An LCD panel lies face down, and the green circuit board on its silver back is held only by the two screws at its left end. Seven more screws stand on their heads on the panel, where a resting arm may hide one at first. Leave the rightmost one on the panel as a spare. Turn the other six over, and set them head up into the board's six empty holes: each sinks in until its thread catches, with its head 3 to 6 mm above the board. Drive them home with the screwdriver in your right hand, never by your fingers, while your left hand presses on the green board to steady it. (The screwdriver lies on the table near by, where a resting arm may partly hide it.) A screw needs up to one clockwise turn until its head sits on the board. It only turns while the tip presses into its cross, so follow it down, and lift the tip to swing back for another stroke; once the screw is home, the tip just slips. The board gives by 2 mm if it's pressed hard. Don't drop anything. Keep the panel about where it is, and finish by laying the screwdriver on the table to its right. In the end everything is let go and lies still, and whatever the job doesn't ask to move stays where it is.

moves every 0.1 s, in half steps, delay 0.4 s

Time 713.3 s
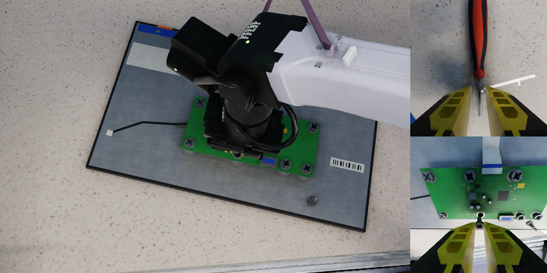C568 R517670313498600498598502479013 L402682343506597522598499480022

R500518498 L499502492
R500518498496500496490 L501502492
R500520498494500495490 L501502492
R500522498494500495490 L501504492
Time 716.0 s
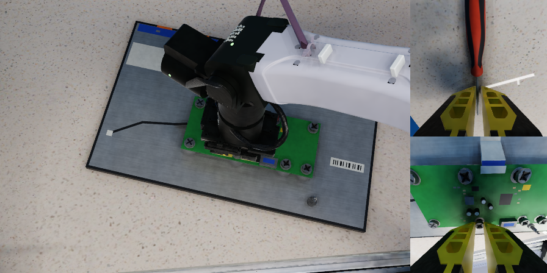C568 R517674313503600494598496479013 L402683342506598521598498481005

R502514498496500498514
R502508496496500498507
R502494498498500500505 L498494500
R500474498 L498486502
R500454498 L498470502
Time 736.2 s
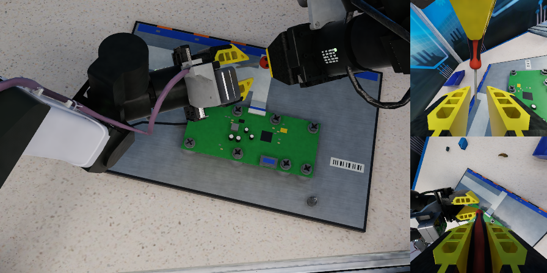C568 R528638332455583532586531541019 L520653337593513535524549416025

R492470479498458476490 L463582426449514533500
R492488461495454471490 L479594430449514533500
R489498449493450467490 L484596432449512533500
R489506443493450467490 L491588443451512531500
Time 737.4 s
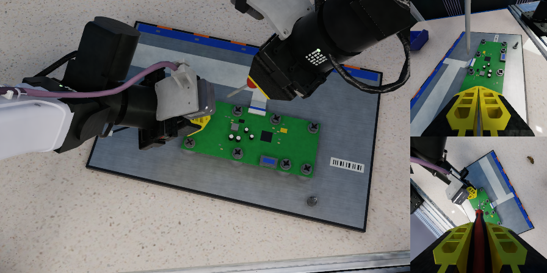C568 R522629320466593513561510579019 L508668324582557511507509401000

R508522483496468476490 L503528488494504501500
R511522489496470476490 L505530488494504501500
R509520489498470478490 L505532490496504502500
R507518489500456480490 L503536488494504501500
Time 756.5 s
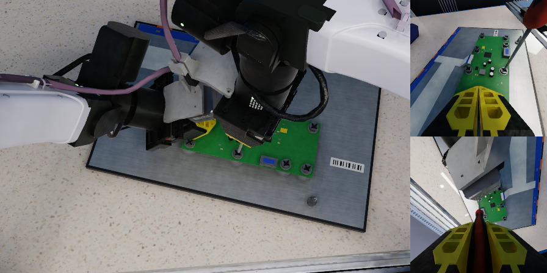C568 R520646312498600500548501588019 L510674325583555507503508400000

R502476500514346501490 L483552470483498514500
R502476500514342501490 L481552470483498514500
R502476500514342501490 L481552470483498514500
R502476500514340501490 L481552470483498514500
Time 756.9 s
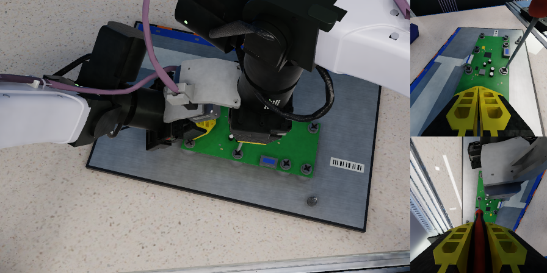C568 R520645312497600501499499600019 L510674325583555507503508400000

R502476500514340501490 L481552470483498514500
R502470520512390505490 L481552470483498514500
R504464541507440507490 L481552470483498514500
R508458561505482511490 L483552470483498514500
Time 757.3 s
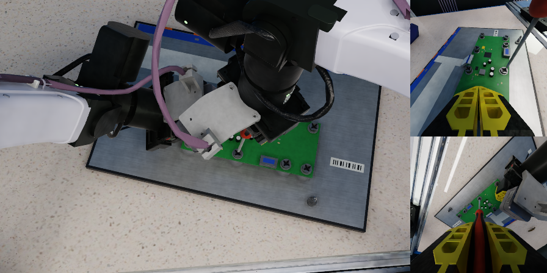C568 R520645313498600502432497573019 L510674325583555507503508400000

R511454575505502511490 L483552470483498514500
R517466570499512508490 L481552470483498514500
R520472560495514506490 L481552470483498514500
R510488537496508502490 L483552470483498514500
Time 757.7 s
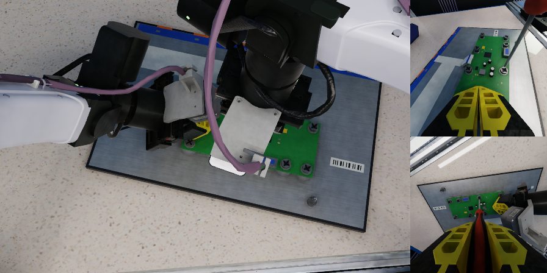C568 R521644316496600505405495531019 L510674325583555507503508400000

R500500518 L483552470483498514500
R492510501498496498490 L481552470483498514500
R488512501502494498490 L481552470483498514500
R488514503500494498490 L481552470483498514500
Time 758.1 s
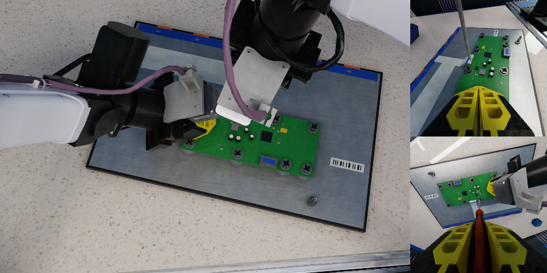C568 R523640329493599509408490537019 L510674325583555507503508400000

R490520503498494496490 L481552470483498514500
R493524505496496496490 L481552470483498514500
R496524504496498496490 L481552470483498514500
R496520504496498496490 L483552470483498514500
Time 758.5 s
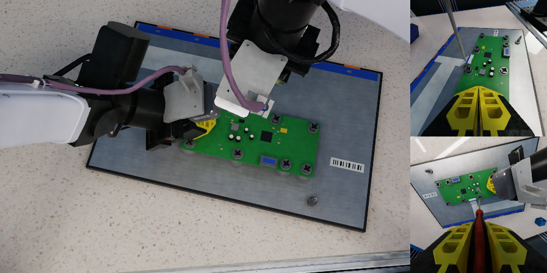C568 R522642330494600508408491538019 L510674325583555507503508400000

R498518502496498496490 L481552470483498514500
R498520502494498495490 L481552470483498514500
R500522500495498493490 L481552470483498514500
R500528500493498493490 L481552470483498514500
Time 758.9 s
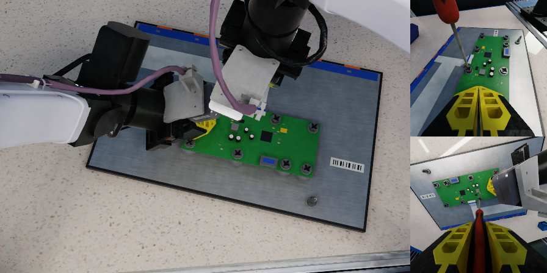C568 R521645331496600506407494537019 L510674325583555507503508400000

R500526500493498493490 L481552470483498514500
R500526500493498493490 L481552470483498514500
R500526500493498493490 L481552470483498514500
R500526500493498493490 L481552470483498514500
R500526500493498493490 L481552470483498514500
R500526500493498493490 L481552470483498514500
R500526500495498493490 L481552470483498514500
R500526500493498493490 L481552470483498514500
R500526500492544495490 L481552470483498514500
R500526500490588497490 L481552470483498514500
R500526500490628497490 L481552470483498514500
R500526500488648499490 L481552470483498514500
R500526502488658499490 L481552470483498514500
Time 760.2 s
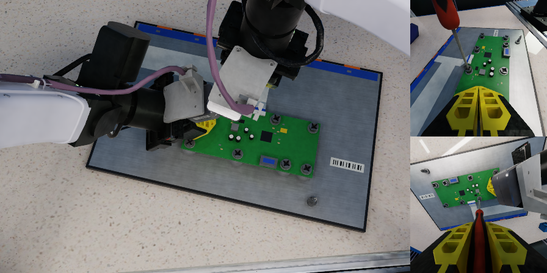C568 R521646331496600505408495538019 L510674325583555507503508400000

R498526502488664499490 L481552470483498514500
R498524502490668499490 L483552470483498514500
R498524504490668499490 L481552470483498514500
R498524504490670499490 L481552470483498514500
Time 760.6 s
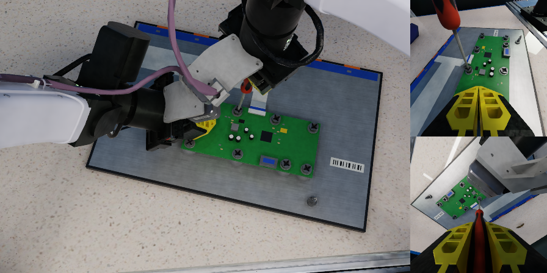C568 R521646330497600504441495580019 L510674325583555507503508400000

R498524504490670499490 L481552470483498514500
R497522506490670499490 L481552470483498514500
R499522506492670499490 L481552470483498514500
R499522506492670499490 L481552470483498514500
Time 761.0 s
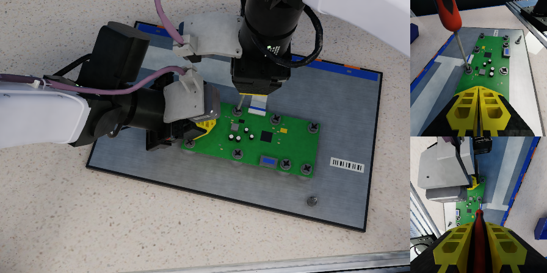C568 R521647329497600502514498599019 L510674325583555507503508400000

R501522506492670499490 L481552470483498514500
R501520508492670499490 L481552470483498514500
R501520508492670497490 L481552470483498514500
R503520506492670497490 L481552470483498514500
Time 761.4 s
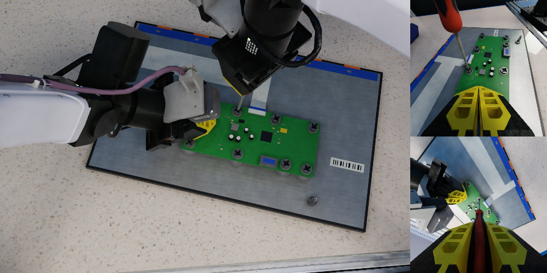C568 R520647329496600501580503560019 L510674325583555507503508400000

R503520506492670497490 L481552470483498514500
R505520507492670497490 L481552470483498514500
R505518507492670497490 L481552470483498514500
R506518503494624495490 L481552470483498514500
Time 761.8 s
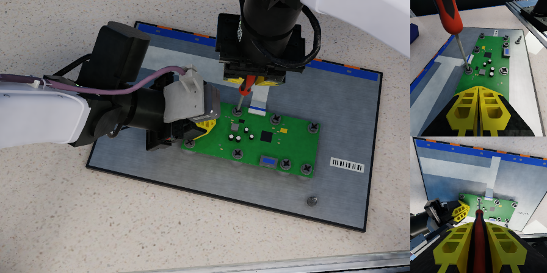C568 R519647330494600501599506485019 L510674325583555507503508400000

R504518500494580495490 L481552470483498514500
R504518500497542494490 L481552470483498514500
R504518500497524494490 L481552470483498514500
R504518498497514494490 L481552470483498514500
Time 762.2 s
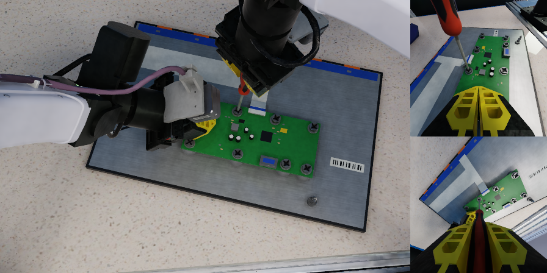C568 R518647330493600503560506420019 L510674325583555507503508400000

R506518499497508494490 L481552470483498514500
R504518500497506494490 L481552470483498514500
R504518498497504494490 L481552470483498514500
R504518498497504494490 L481552470483498514500
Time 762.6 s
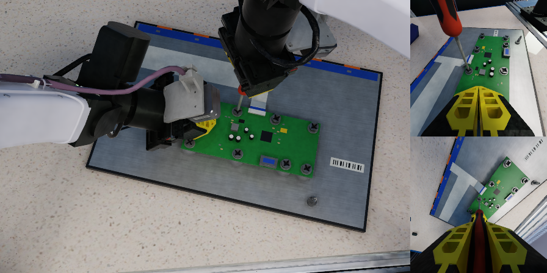C568 R518647331493600503539506408019 L510674325583555507503508400000

R504518498497502494490 L481552470483498514500
R506518499497502494490 L481552470483498514500
R506518499497502494490 L481552470483498514500
R504518498497502494490 L481552470483498514500
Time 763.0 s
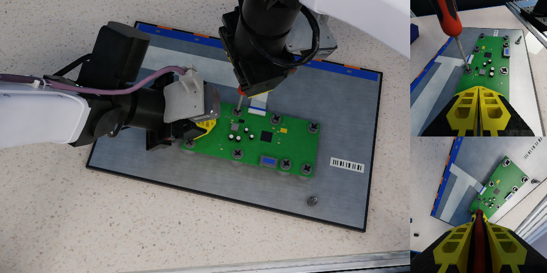C568 R518647331493600503538505408019 L510674325583555507503508400000

R504518498497502494490 L481552470483498514500
R506518501497502494490 L481552470482498516500
R506518501497502494490 L481552470483498514500
R506518499497502494490 L481552470483498514500
R504518498497502494490 L481552470483498514500
R506518499497502494490 L481552470483498514500
R506518499497502494490 L481552470483498514500
R504518500497502494490 L481552470482498516500
R504518498497502494490 L481552470483498514500
R506518499497502494490 L481552470483498514500
R504518498497502494490 L481552470483498514500
R504518498497502494490 L481552470483498514500
R504518498497502494490 L481552470482498516500
R506518499497502494490 L481552470483498514500
R506494499502502498490 L481552470483498514500
R508468497508502505490 L481552470483498514500
R508458497511502507490 L481552470483498514500
R509446495513502509490 L481552470482498516500
R508448497516458506490 L481552470482498516500
R508452497518412502490 L481552470482498516500
R508460497520372498490 L481552470482498516500
R506462497520352496490 L481552470482498516500
R506462499520342496490 L481552470482498516500
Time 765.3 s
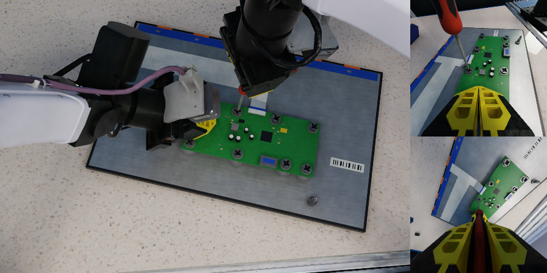C568 R519646330492600504539507408018 L510674325583555507503508400000

R506462499521336494490 L481552470482498516500
R506462499523334494490 L481552470482498516500
R506462499523332494490 L481552470482498516500
R506462499521332494490 L481552470482498516500
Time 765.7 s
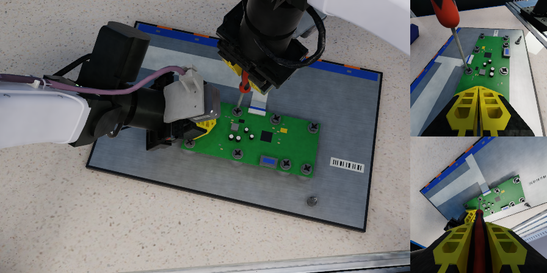C568 R519645330492600504581509441018 L510674325583555507503508400000

R504462498521330494490 L481552470482498516500
R504462498521330494490 L481552470482498516500
R504462498521330494490 L481552470482498516500
R504462498521330494490 L481552470482498516500
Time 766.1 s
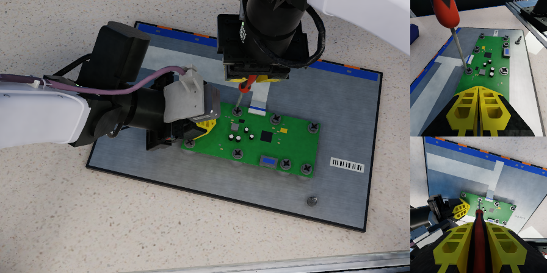C568 R519645329493600503599507515018 L510674325583555507503508400000

R504462498521332494490 L481552470482498516500
R504462498520332496490 L481552470482498516500
R502462496520330496490 L481552470482498516500
R502462496520330496490 L481552470482498516500
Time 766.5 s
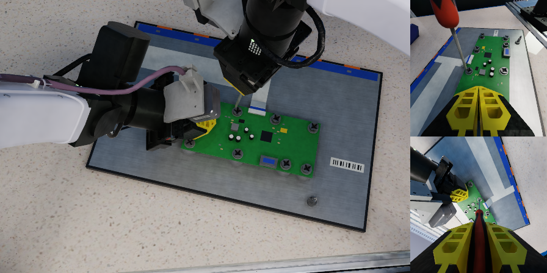C568 R520645329494600503559501581018 L510674325583555507503508400000

R502462496520330496490 L481552470482498516500
R502462496520330496490 L481552470482498516500
R502462496520332496490 L481552470482498516500
R513454495510380501490 L481552470482498516500
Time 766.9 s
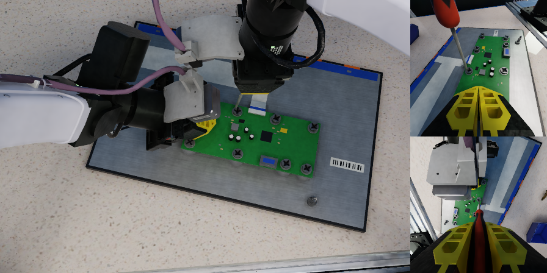C568 R520645330495600505484495599018 L510674325583555507503508400000

R521446494502428504490 L481552470482498516500
R516456498502462504490 L481552470482498516500
R506468501504480504490 L481552470482498516500
R498480500504486504490 L481552470482498516500
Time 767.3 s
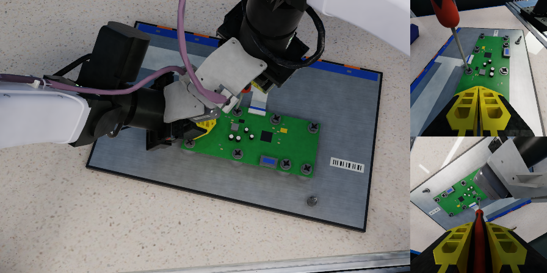C568 R521645330496600506419493559018 L510674325583555507503508400000

R494488501506490505490 L481552470482498516500
R494496503504492502490 L481552470482498516500
R493504505502494500490 L481552470482498516500
R496510504500496498490 L481552470482498516500
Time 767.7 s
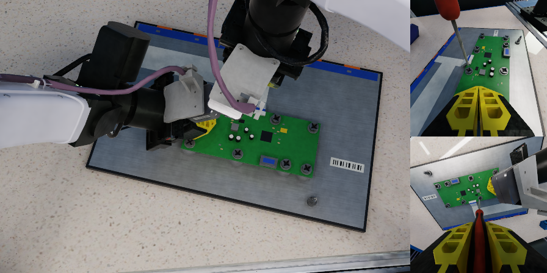C568 R522645330496600506408495539018 L510674325583555507503508400000

R496516502496496498490 L481552470482498516500
R496516502 L481552470482498516500
R496514500496496498490 L481552470482498516500
R496518500496496496490 L481552470483498514500
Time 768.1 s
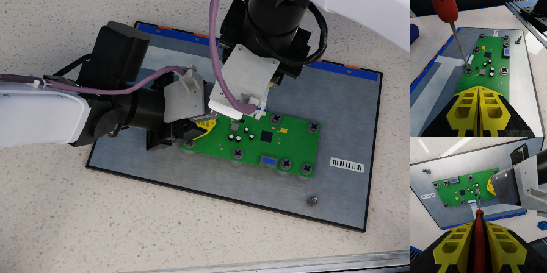C568 R521645331496600506407494537018 L510674325583555507503508400000

R496524502494496495490 L481552470483498514500
R496530502493496493490 L481552470482498516500
R496530500493496493490 L481552470483498514500
R496530500492496495490 L481552470483498514500
R498530500492496495490 L481552470483498514500
R498530500492496495490 L481552470483498514500
R498530500494496495490 L481552470483498514500
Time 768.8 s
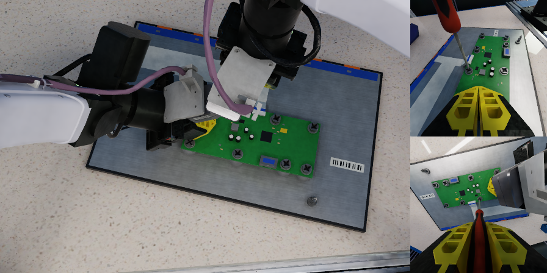C568 R521647331498600505407496537018 L510674325583555507503508400000

R498528500495498493490 L481552470483498514500
R498528500495498493490 L481552470483498514500
R498530500492498495490 L481552470483498514500
R498530500492498495490 L481552470483498514500
R498504500498498500490 L481552470483498514500
R500480498505498507490 L481552470483498514500
R508456497503500510490 L481552470483498514500
R517432494501504514490 L481552470483498514500
R512444497503502512490 L481552470482498516500
R504456496503500510490 L481552470482498516500
R498466498507496509490 L481552470482498516500
R492474499507496507490 L481552470482498516500
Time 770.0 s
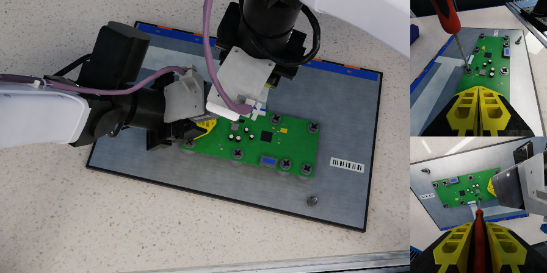C568 R521647331498600505407496537018 L510674325583555507503508400000

R494484501505496507490 L481552470482498516500
R494492501504496504490 L481552470482498516500
R494498501502496502490 L481552470482498516500
R496504500500496500490 L481552470482498516500
R496508500498496498490 L481552470482498516500
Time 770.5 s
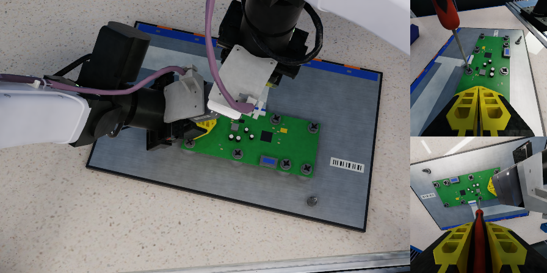C568 R521646331497600505407496537018 L510674325583555507503508400000

R496514500 L481552470482498516500
R496516500496498498490 L481552470482498516500
R498520500494498495490 L481552470482498516500
R498526502492498495490 L481552470482498516500
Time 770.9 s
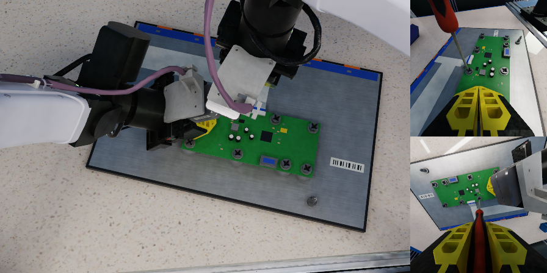C568 R521647331497600505407495537018 L510674325583555507503508400000

R498528500492498495490 L481552470482498516500
R498526500492498495490 L481552470481498514500
R498526502493498493490 L481552470483498514500
R498526502493498493490 L481552470483498514500
R498526500495498493490 L481552470483498514500
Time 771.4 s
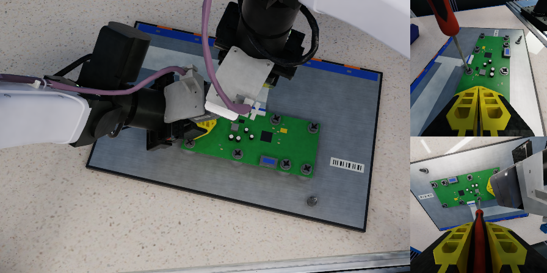C568 R520647331498600505407496537018 L510674325583555507503508400000

R498526500494498495490 L481552470481498514500
R498526500494498495490 L481552470481498514500
R498526500494498495490 L481552470483498514500
R498526500494498495490 L481552470483498514500
R498526500492542497490 L481552470483498514500
R498526500492586497490 L481552470483498514500
R498526500492624499490 L481552470483498514500
R498526500492644499490 L481552470481498514500
R498524502492654499490 L481552470481498514500
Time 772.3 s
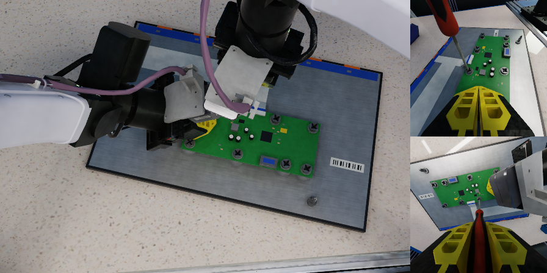C568 R520647331498600504408496538018 L510674325583555507503508400000

R498526502492658499490 L481552470483498514500
R498526502492662499490 L481552470483498514500
R498524504492664499490 L481552470481498514500
R498524504494620499490 L481552470483498514500
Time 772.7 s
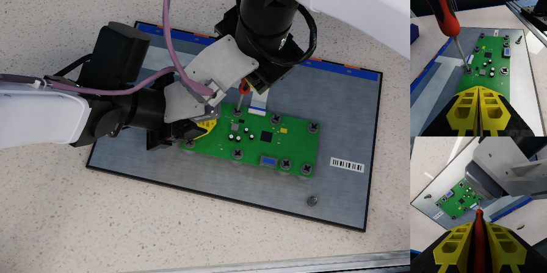C568 R520647331499600503439497579018 L510674325583555507503508400000

R497524506494576499490 L481552470483498514500
R497524506494542497490 L481552470483498514500
R497524506494524497490 L481552470483498514500
R497524506496514498490 L481552470483498514500
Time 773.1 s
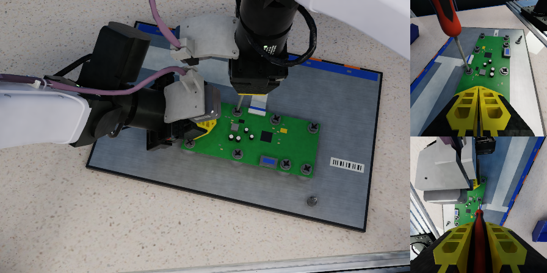C568 R520647330498600502508498600018 L510674325583555507503508400000

R497524506496510498490 L481552470481498514500
R497524506496508498490 L481552470481498514500
R497524506496506498490 L481552470483498514500
R500496504502506502490 L481552470483498514500
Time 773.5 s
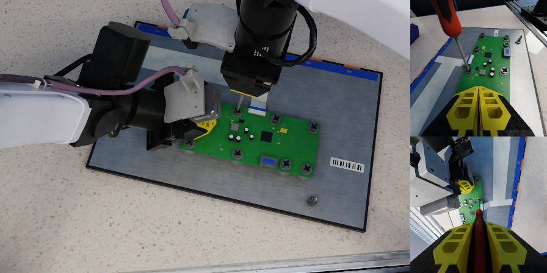C568 R520647330498600501529499596018 L510674325583555507503508400000

R502468502507506509490 L481552470483498514500
R502456502511506513490 L481552470481498514500
R502444502515506515490 L481552470481498514500
R502444502517460514490 L479552470480498516500
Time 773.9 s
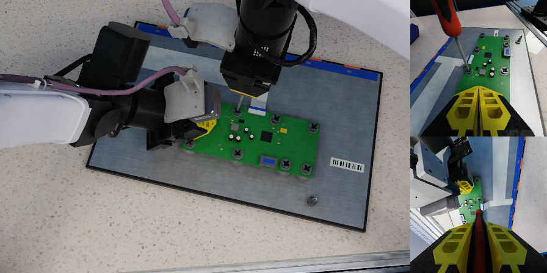C568 R520647330498600501531499595018 L510674325583555507503508400000

R500446504519416510490 L479552470480498516500
R500456504520378504490 L479552470480498516500
R500464504520358500490 L479552470480498516500
R500466504520348498490 L479552470480498516500
R500464504520342498490 L479552470480498516500
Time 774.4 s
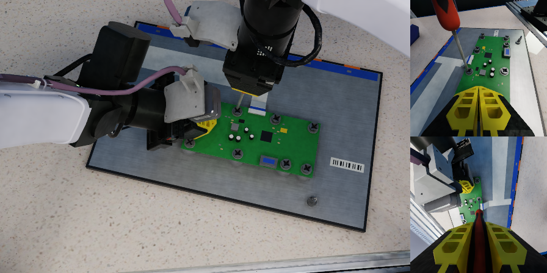C568 R520645329496600503524498597018 L510674325583555507503508400000

R500464504520340498490 L479552470480498516500
R500464502520338498490 L479552470480498516500
R522460498514386501490 L479552470480498516500
R545454494510434505490 L479552470480498516500
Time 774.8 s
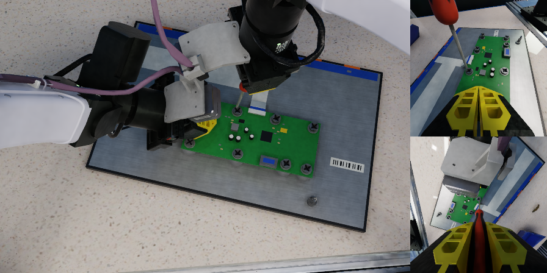C568 R520645330496600505461494592018 L510674325583555507503508400000

R563450490505474507490 L479552470480498516500
R573446489503494508490 L479552470480498516500
R576452481499504508490 L479552470480498516500
R575458471493508505490 L479552470480498516500
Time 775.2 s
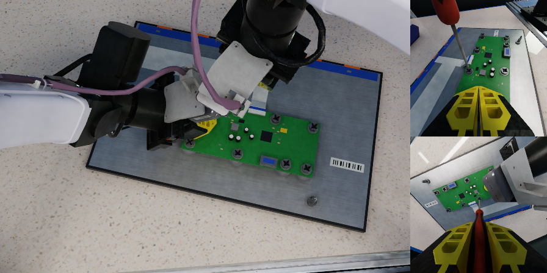C568 R521645330496600506413494548018 L510674325583555507503508400000

R549474475494504503490 L479552468480498516500
R522488482496498502490 L479552470480498516500
R503500486500494502490 L479552470480498516500
R497502492504494502490 L479552470480498516500
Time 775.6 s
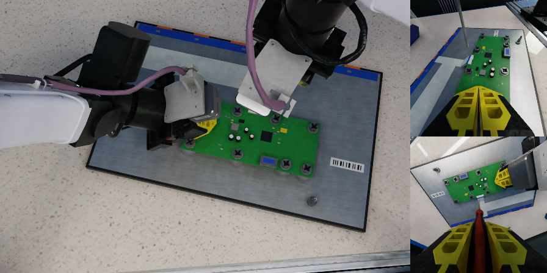C568 R531641330496600507411493545018 L510674325583555507503508400000

R496506498502494500490 L479552470480498516500
R492504503502494500490 L479552470480498516500
R494506503500496500490 L479552470480498516500
R496512504496496498490 L479552470480498516500
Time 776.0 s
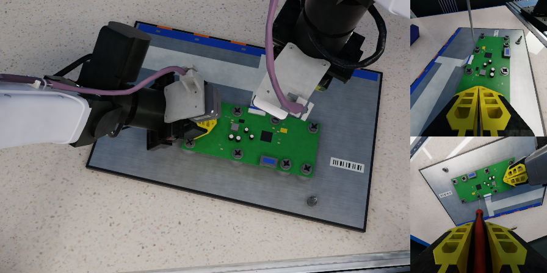C568 R536643328498600505412496547018 L510674325583555507503508400000

R496514502 L479552468480498516500
R496514502496496498490 L479552470480498516500
R496516502496496498490 L479552470480498516500
R496522502494496495490 L479552470480498516500
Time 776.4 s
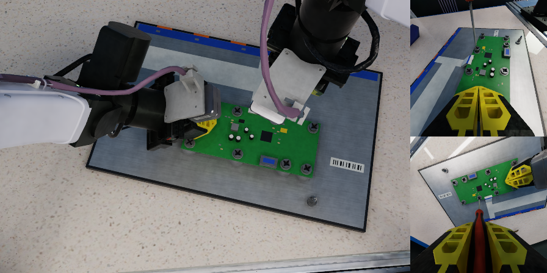C568 R535645328499600504411497546018 L510674325583555507503508400000

R496526502492496495490 L479552470480498516500
R496530502491496493490 L479552470480498516500
R496528502491496493490 L479552470481498514500
R496528502492496495490 L479550470481498514500
R498528500492496495490 L479550470481498514500
R498528500492496495490 L479550468481498514500
